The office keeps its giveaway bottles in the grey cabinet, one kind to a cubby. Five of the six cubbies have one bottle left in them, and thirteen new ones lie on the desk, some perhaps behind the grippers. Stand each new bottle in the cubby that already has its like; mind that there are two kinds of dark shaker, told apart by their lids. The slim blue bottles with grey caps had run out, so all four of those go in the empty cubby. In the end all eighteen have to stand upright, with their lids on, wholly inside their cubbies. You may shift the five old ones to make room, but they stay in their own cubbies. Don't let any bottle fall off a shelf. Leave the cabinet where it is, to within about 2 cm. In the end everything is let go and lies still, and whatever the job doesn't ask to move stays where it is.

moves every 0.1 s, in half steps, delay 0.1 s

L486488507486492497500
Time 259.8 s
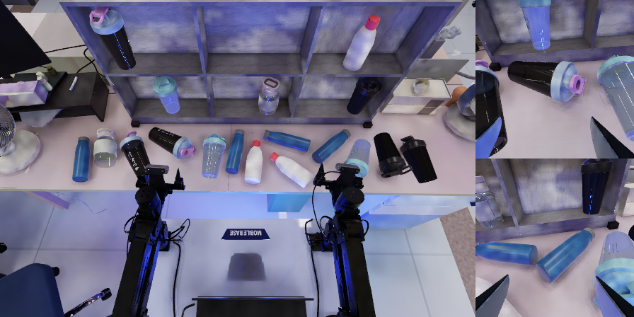C561 R581707360508522597599507490088 L427710358503529596600505495088

L474476514475484492500
L462472520472480489500
L458482521470478489500
L459496519466480488500
L461496520468480486500
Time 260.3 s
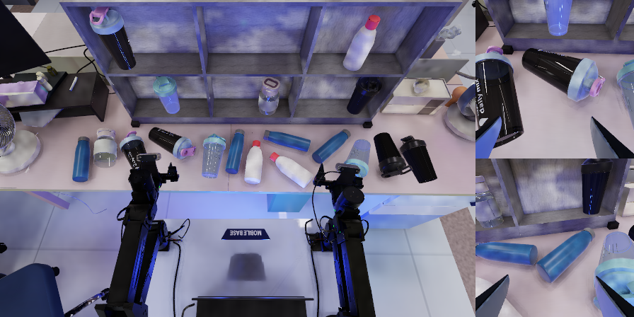C561 R581707360508522597599507490088 L420707361493550586600500509087

L461500520466480486500
L459502519466480488500
L459504519466480488500
L459504517464480487500
L457504517464480487500
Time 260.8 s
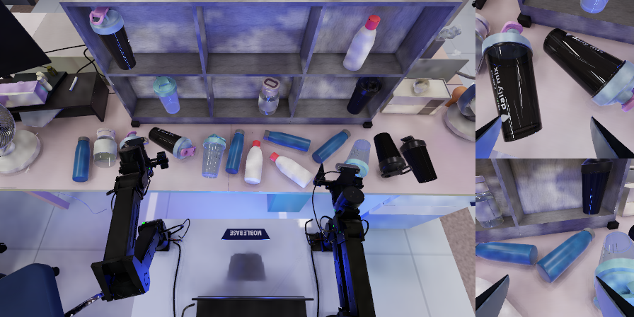C561 R581707360508522597599507490088 L409708367485573567596496526087

L458506515464478487500
L458506513466478488500
L463506510467480490500
L472504504475486492500
L477502501481488494500
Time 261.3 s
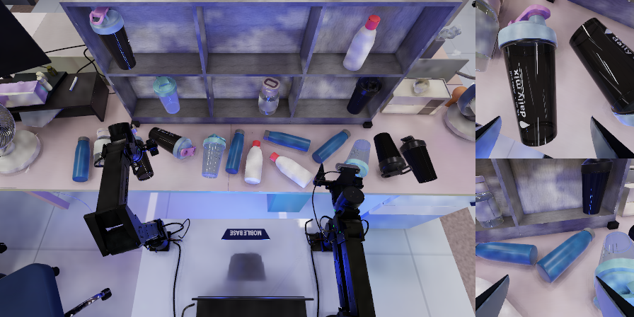C561 R581707360508522597599507490088 L400709372484589542591497542087

L479500501485490494500
L483500502488492497500
L485500501490494498500
L485500501490494498500
L483500502490492498500
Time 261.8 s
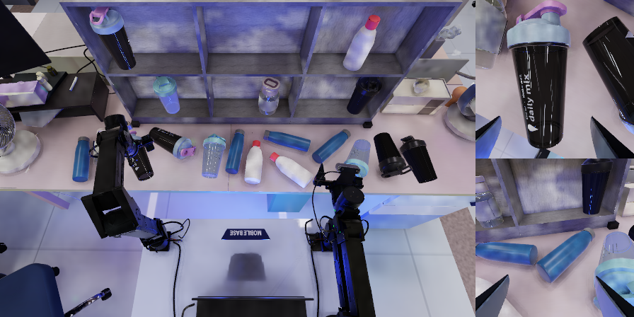C561 R581707360508522597599507490088 L396710373484593532588499547087

L485500501488492497500
L490498498492494498500
L495498495
L499496496
L499496496
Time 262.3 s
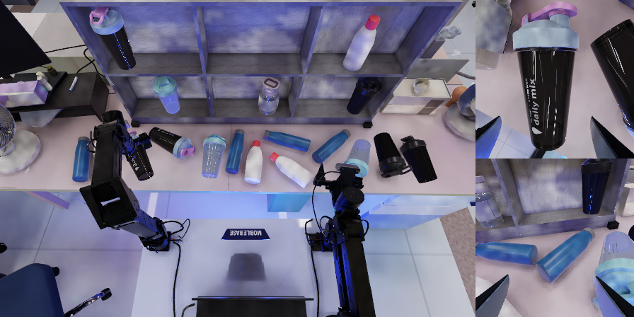C561 R581707360508522597599507490088 L394710374485595527587500550087

L499496496
L499498496
hold
hold
hold
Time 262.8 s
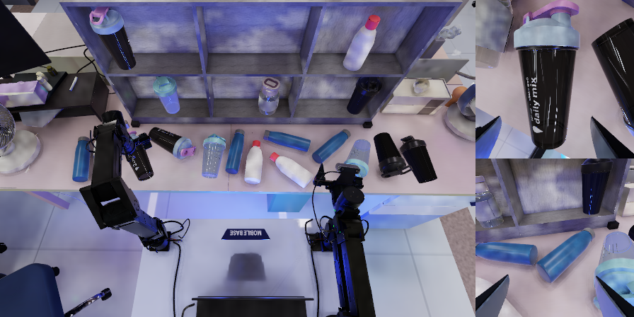C561 R581707360508522597599507490088 L394710374485595526586500550087

hold
L495518503
L492540506
L491556512
L490560516
L493536513
L493532511
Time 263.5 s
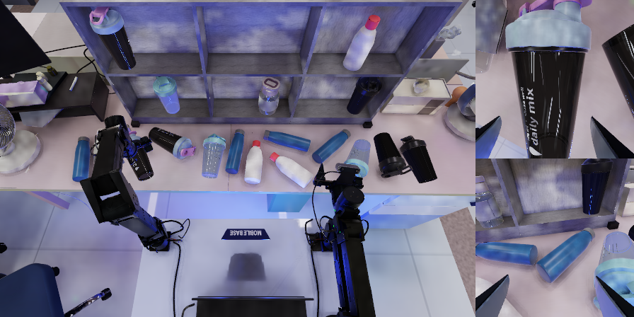C561 R581707360508522597599507490088 L392719375484595525586500551087

L495532511
L496538509
L498526508
L498520508
L499522506
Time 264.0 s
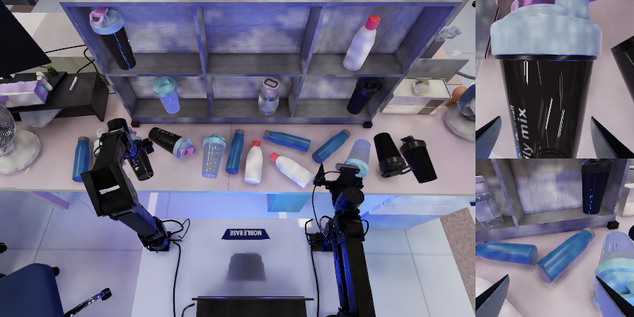C561 R581707360508522597599507490088 L391724377484595526586500551087

L499524504
L499522504
L499520506
L499520504
L500518502
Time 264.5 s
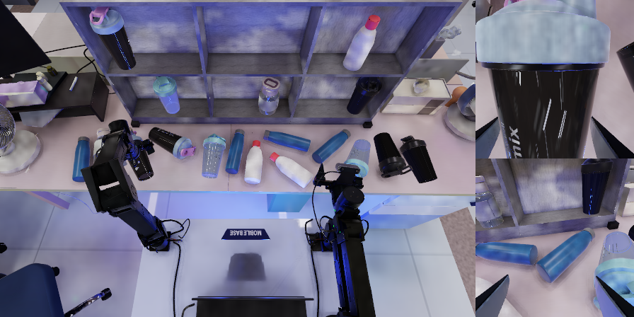C561 R581707360508522597599507490088 L390728378484595526586500551087

L500514502
L500508500
L502506500
L502506499
L502506499
L502506500
L502504500
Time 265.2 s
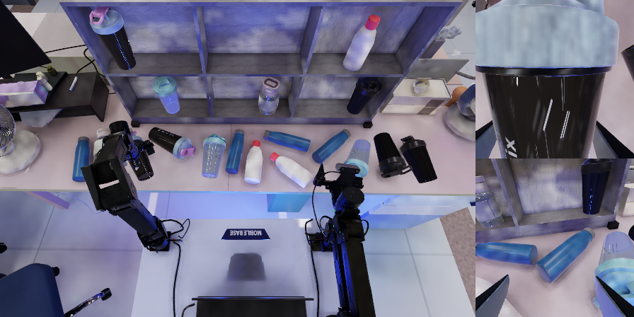C561 R581707360508522597599507490088 L390730378484595526586501551087

L502504500
hold
hold
hold
hold
L500500500500498500460
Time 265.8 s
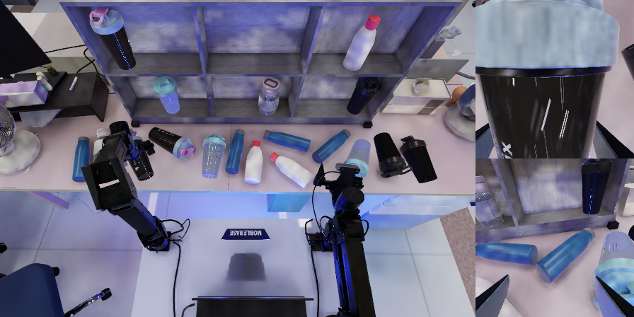C561 R581707360508522597599507490088 L390730379484595526586500551087

L500500500500498500460
L500500498500500500460
L500500500500500500460
L498500500500500500460
R489490504492500500500 L501480496
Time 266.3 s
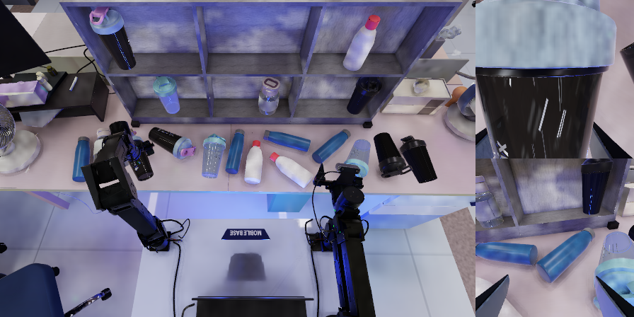C561 R581707360508522597599507490088 L390730379485595526586500551080

R476478507483500502500 L501460494
R469474509481502502500 L506436499508500502490
R469482509479504503500 L506422512517502506490
R463494508473504502500 L512418519525506508490
R459496509472504504500 L517420524531508509490
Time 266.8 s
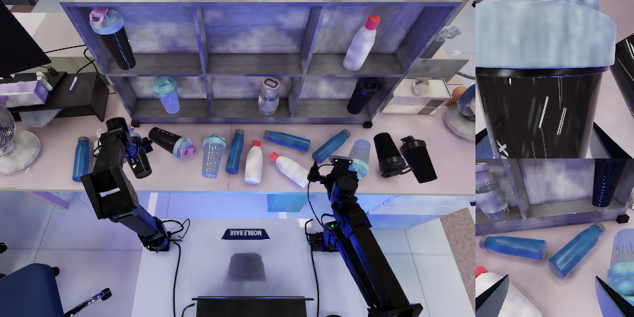C561 R574704362506537593600506492088 L391720378483594531587499550080

R457500508472504504500 L520420529535510510490
R457504508470504503500 L521422534537510511490
R455506510470504503500 L520420538538510511490
R455508510470504503500 L521418540541510510490
R455508508472504504500 L521418540541512510490
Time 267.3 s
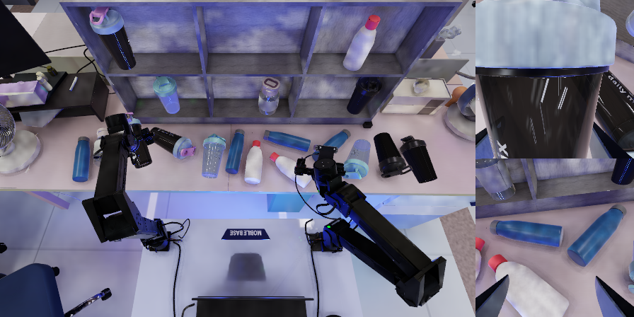C561 R562705364504558581600505491088 L396704383479582553590495543080

R453508508473504502500 L523416540541512510490
R453506508471504501500 L523416540540512511490
R455506508471504501500 L523412540542512512490
R454508506470502503500 L521410540542510512490
R450510503470500503500 L521408540544510512490
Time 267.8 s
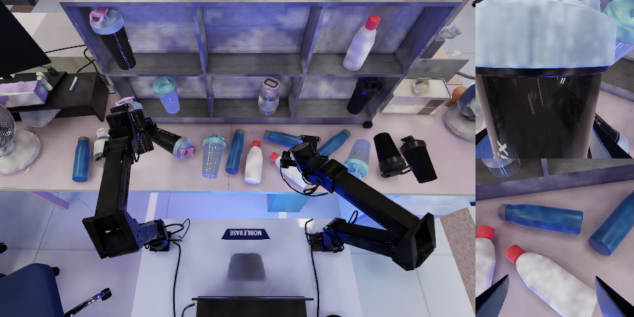C561 R550707367505575566599503489088 L401689390480563575594491534080

R450510503469500503500 L522408538544510512490
R452508503469500501500 L522408538544510514490
R452508503469502501500 L522404536544510514490
R452508501469502501500 L522402536544510512490
R453510499469500501500 L523400534544510512490
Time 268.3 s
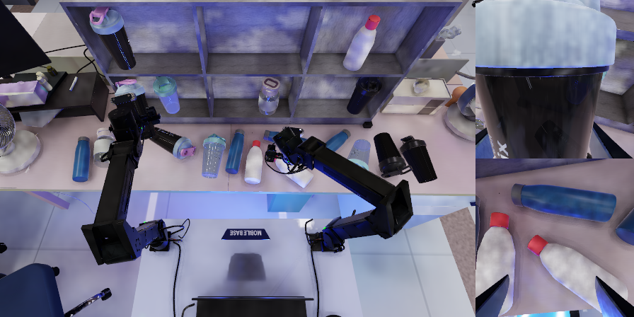C561 R537709370503589546599503489088 L407673398482539590597490524080

R453508499469500501500 L523400534544510512490
R453508499469500501500 L523402532544510512490
R453508499469500501500 L525404533544510512490
R453508499467500501500 L526400531544512512490
R453506497467500501500 L526398529544512512490
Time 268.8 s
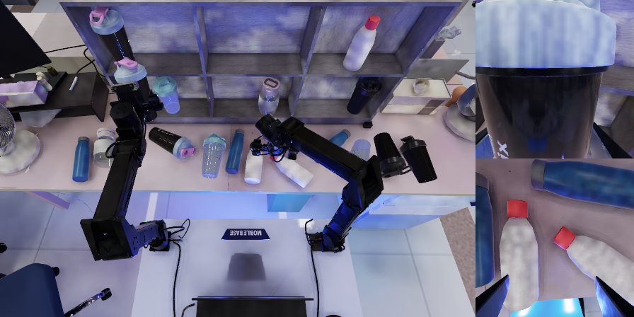C561 R524711372501597525599502489088 L412658405486512598599493515080

R458504496471500499500 L527398527542510512490
R467504492476500498500 L524404522538508511490
R475502492480500499500 L521418515533508510490
R488500491486500499500 L513438507523506507490
R490500491490500500500 L511444505519506505490
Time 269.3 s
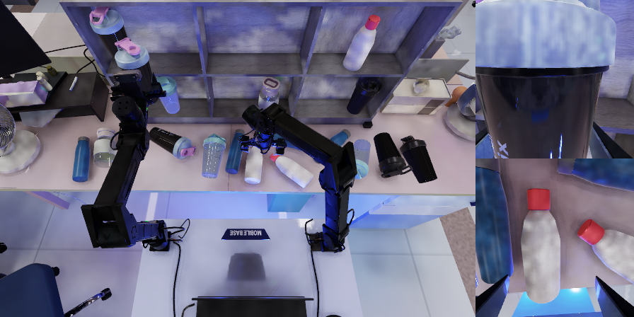C561 R515712374500600508599501489088 L416646411492491599600497508080

R489498493492500498500 L511446505518504504490
R487498495492500498500 L513446505518504504490
R491498494492500498500 L512450503516504504490
R494500492492500498500 L510452500516504504490
R494500492492500498500 L508452500516502504490
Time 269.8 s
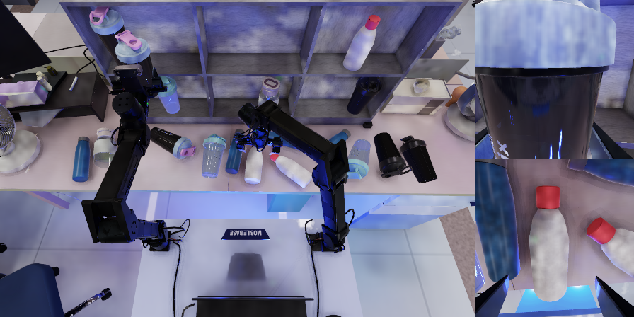C561 R511713374499600503599501489088 L417641414494486599600498506080

R494498492492500498500 L510452500516504504490
R494498492494502499500 L510452500516504504490
R498498491 L507458497514502503490
R502498490 L507464496512502503490
R504496491 L505466495512502503490
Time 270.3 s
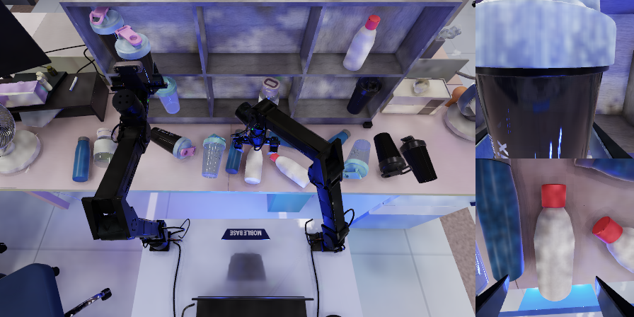C561 R509713375499600501599501489088 L418638415495484598600499505080

R504496493 L503466495512502503490
R504496493 L503466495512502503490
R504496493 L504466493512502503490
R504498493 L503474495508502502490
R501498496 L503486497
L501492496
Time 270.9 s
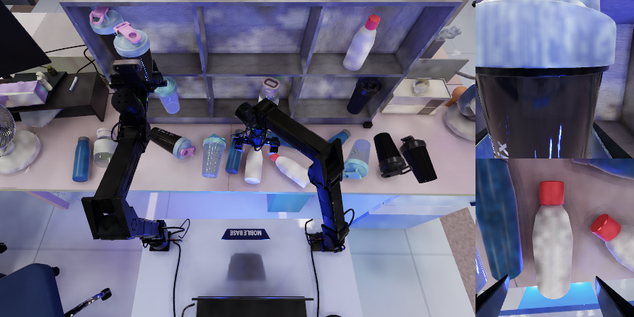C561 R510713374500600500599500488088 L419635415496480598600499504080

L500498498
hold
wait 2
R500512498500498500500 L499502522
R499526496 L500502545
R497534497 L500504560
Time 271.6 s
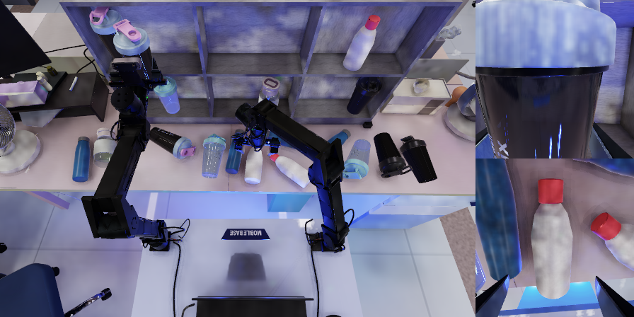C561 R510714373501600499599499488088 L419634417496479598600500504080

R494534499501496502500 L502506562
R496534501 L502500560
R498534501 L501498558
R497534503 L501498558
R497532503 L501502556
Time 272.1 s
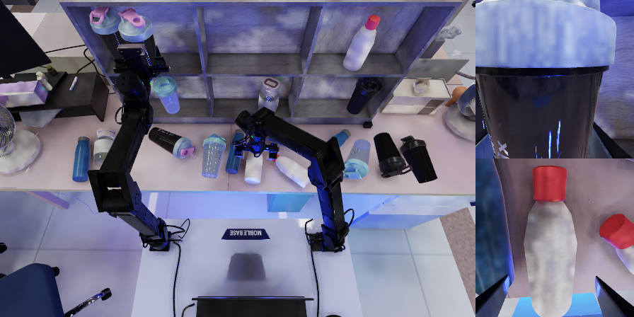C561 R510722372500600499599499490088 L419634431496479598600500504080

R497522503 L499504539
R497522503 L499508531
R500526502 L499506529
R500528502 L499508531
R500520502 L499508520
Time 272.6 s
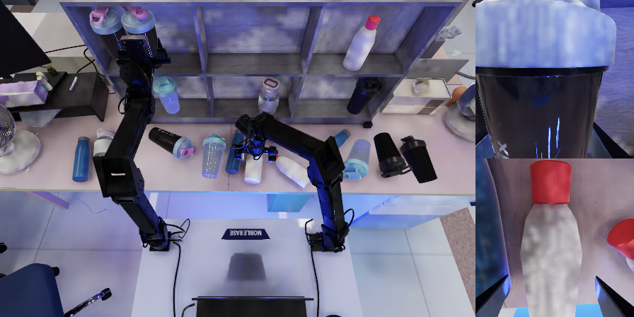C561 R509727372500600500599500490088 L419634440497478598600500503080

R500518502 L500510516
R500518500 L501512515
R502520500 L500514516
R501520502 L501512515
R501520502 L499508514
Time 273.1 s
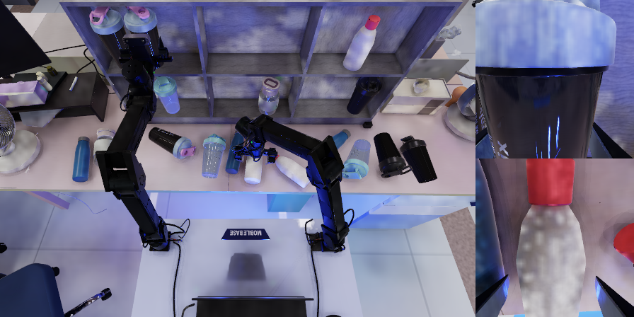C561 R509730373499600500599501490088 L419637443497480598600500503080

R501518502 L500506510
R502512500 L501504506
R502510500
R502508500
R502508500
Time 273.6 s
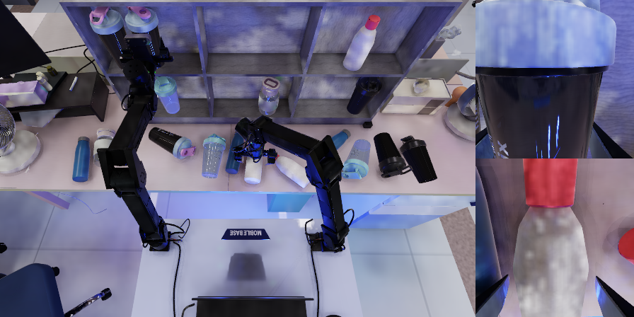C561 R509732373499600500599501490088 L419638445497480598600500503080

R502506500
R502506500
R502506500
R500504500
hold
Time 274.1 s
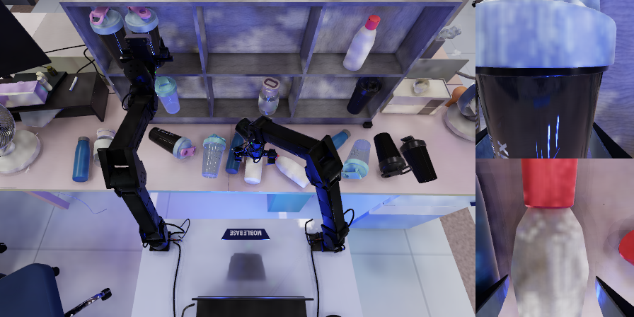C561 R509732373500600500600500490088 L419638445496479598600500504080

hold
hold
R500500500500500500460 L500500500500500498514
R500500500500500500460 L500500500500500500508
R500500500500500500460 L500500500500500500507
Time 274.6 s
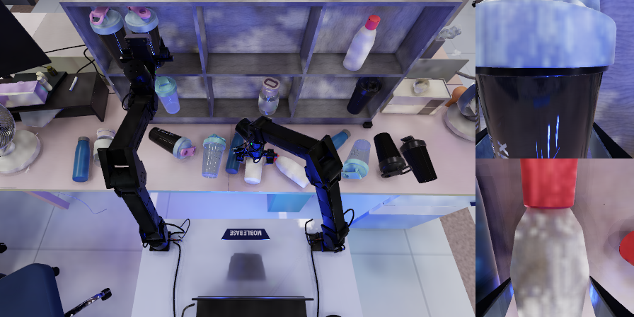C561 R509733373500600499600500490069 L419637445496478598600499504083

R500500500500500498460 L500510502
R500500500500500498460 L499514504
R500500500500500498460 L499514504
L500510502
R502482500 L500512482
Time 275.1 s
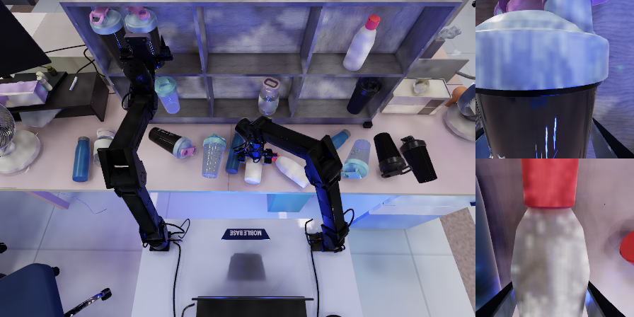C561 R509733373500600499600500490063 L419637445496478597600499504086

R502464500 L501516459
R505444503506500501490 L503508445
R508432508512500503490 L502496441
R517424516520500503490 L502508441501506506500
R523424524526498502490 L502520439497514514500
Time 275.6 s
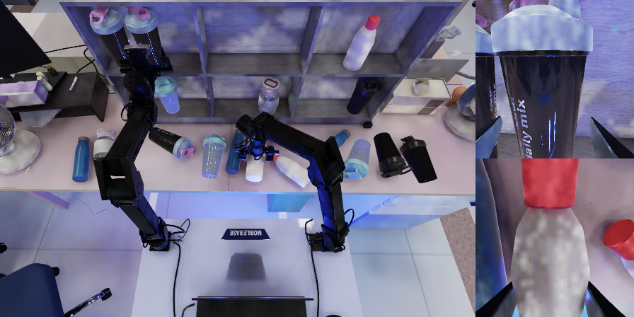C561 R511725373501600502600499490063 L420641435496481598600500504086

R531428528531498499490 L502528447493524523500
R536434529531498499490 L504532458489528528500
R538436531533498499490 L506538466486532532500
R539436536535498500490 L507544471484532533500
R538434538537498500490 L506546473484532533500
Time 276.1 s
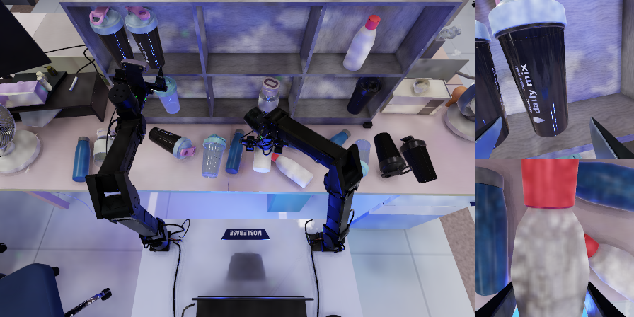C561 R518711378501598522600500492063 L419648424517490598597517485086

R538434540537498500490 L506548473484532531500
R538434540537498500490 L504548474484532531500
R540434540537498500490 L504548474484532531500
R540432540539498501490 L504544476486532532500
R539430542539500501490 L503548478484534531500
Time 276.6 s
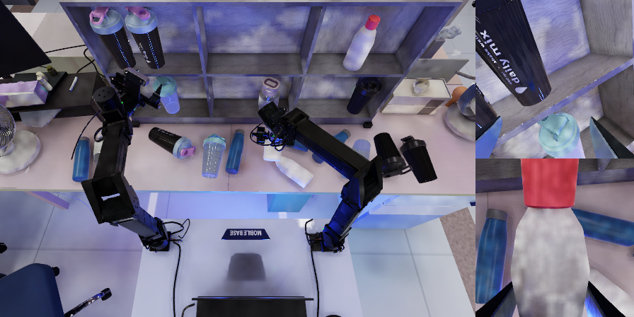C561 R527700384501590543600501495063 L418658418540508591585535460086

R539428542539500501490 L503552478484532531500
R539428542539500501490 L503552478484532531500
R541428543541498501490 L503550480485532529500
R539426542541498501490 L503548480485532527500
R539422542541500501490 L503548478486530525500
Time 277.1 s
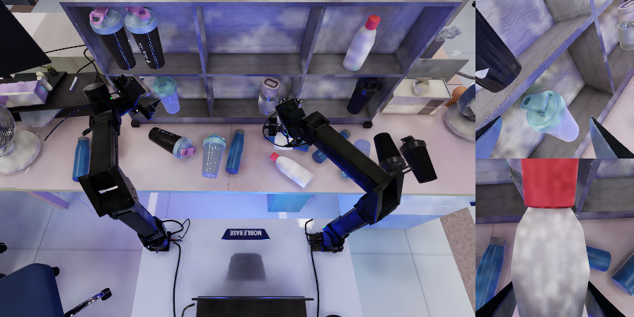C561 R537689390500578562600501498063 L417669414555530578563547438086

R539420542543500502490 L503544478486530525500
R541420543543500502490 L503544478486530525500
R539418542543500502490 L504546476486530523500
R538416542543500502490 L502548476484532525500
R536414539543498502490 L497550477483532527500
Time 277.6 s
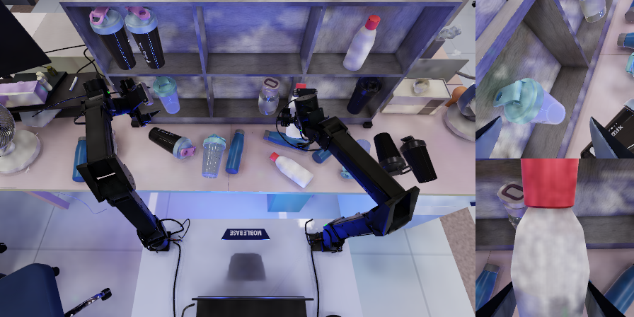C561 R546678397500562578600500499063 L417678411562550561537550422086

R536414537545496502490 L498552473483532529500
R536412537544496504490 L501552471481532528500
R536408537544496504490 L502550474481532528500
R535406535545496502490 L500550473481532526500
R535406533545496502490 L498550473481532526500
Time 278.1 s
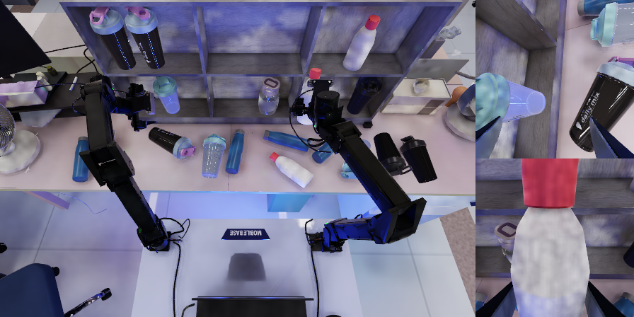C561 R556667405499543590600500501063 L415689407560570539505545411086

R536404531545496502490 L498548473481532526500
R536402529547496503490 L500548473481534528500
R537400527547496503490 L500548473481532528500
R521418517536496502490 L501530480486520515500
R515422514533496501490 L498526481487518513500
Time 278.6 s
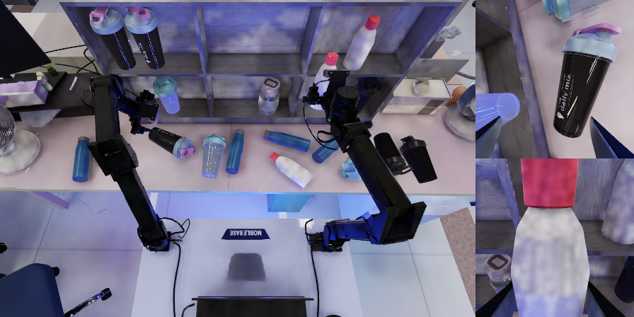C561 R565655411498523597600499502063 L414699403548586516474531409086

R515428516531496501490 L498528481489518514500
R521424515533496501490 L499532479486520515500
R516428510529498501490 L502522484490512508500
R509428506527498500490 L501520486490510506500
R507430506524496502490 L499520485492510506500
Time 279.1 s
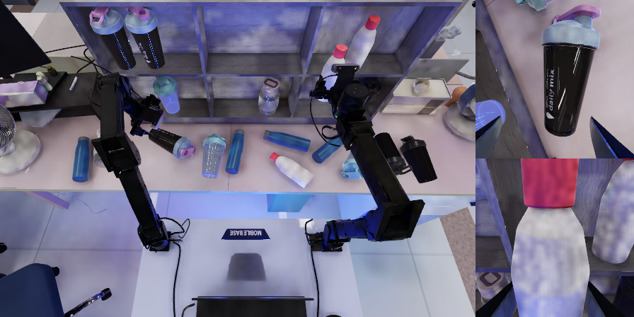C561 R569650415497514599600499503063 L413704402540592506461523411086

R509432504524496502490 L502522484490510508500
R509434504524498502490 L502520484490508506500
R509436504522498501490 L502520484491508504500
R508436502522498501490 L501520486491508504500
R508434502522498501490 L501520486493508504500
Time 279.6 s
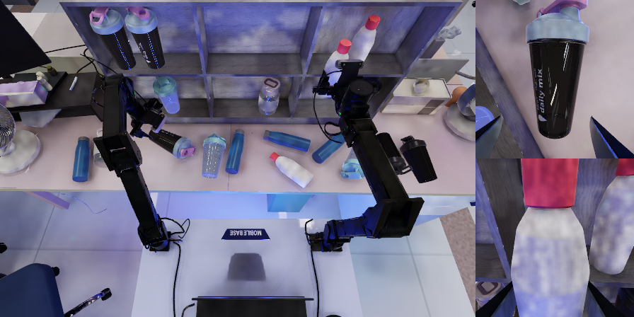C561 R571647417496510599600499504063 L412708400534594501454517413086

R506438501523498499490 L503516486493506504500
R502442499520498501490 L505508489494504501500
R499446496518498500490 L504502493
R499448496518498500490 L502500492
R499450496518498500490 L502502490
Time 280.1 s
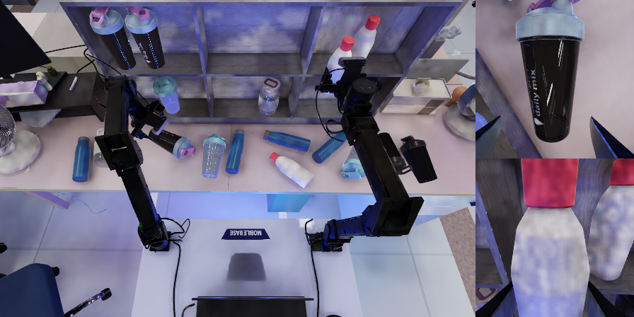C561 R573645417496508600600499504063 L412710400531595498450515414086

R499450496518498500490 L502502490
R499458496515500499490 L504502493
R499472496510500500490 L503502495
R501486496
R500494498
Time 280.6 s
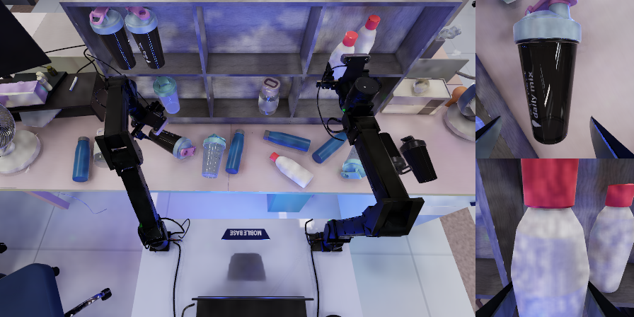C561 R573640417496501600600499504063 L412710399532595497450514414086

hold
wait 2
R499500522 L506516501500498500500
R498500545 L512530501
R498502561 L515538506
R500504564 L515534508506498501500
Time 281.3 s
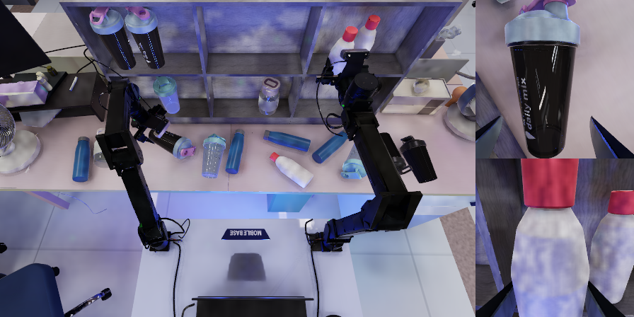C561 R572639422496500600600499504063 L414715397533594494451512414086

R500502562 L515534508506496501500
R501500556 L513530507506496501500
R502502537 L508518508
R501504531 L508514508
R499504531 L508516508
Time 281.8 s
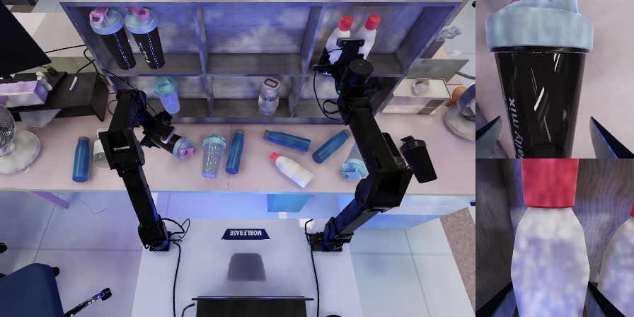C561 R572639434496500600600499504063 L417724397533594495452512413086

R499506531 L509518506
R499508520 L507510506
R501510515 L507508506
R501510515 L505508505
R500512516 L507510506
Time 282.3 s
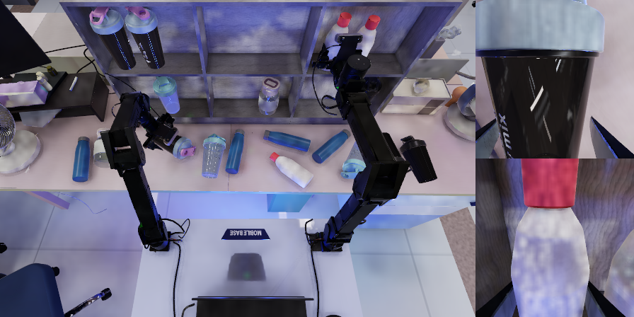C561 R572640439496500600600499504063 L418728397532595496452513413086

R500512516 L507510506
R501510515 L507510506
R499506512 L505510505
R500504508 L503504505
R499502504 L501500504
